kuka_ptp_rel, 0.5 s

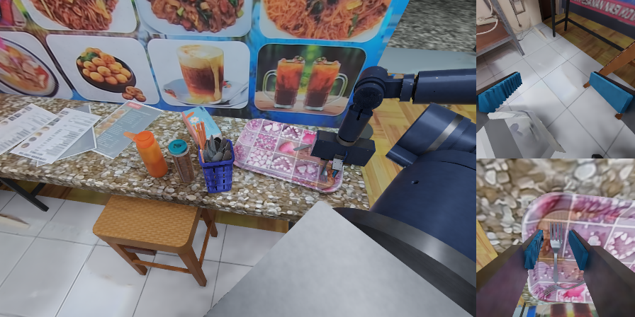R joints 92 -10 66 105 -106 71 -102, 270 -591 58, 1 0 -100, 85 53 1, 34. L joints -81 -95 98 -77 28 22 -25, 579 421 -158, 75 1 -66, -1 -100 -3, 91. Torso joints 557. Base. Head -42 50. Camera 133 -55 682, 48 -43 -76, -67 -74 -1

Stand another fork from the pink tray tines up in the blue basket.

R: PTP_REL {A1 -0.44, A2 -0.36, A3 -0.30, A4 -0.04, A5 -0.45, A6 -0.63, A7 0.12}
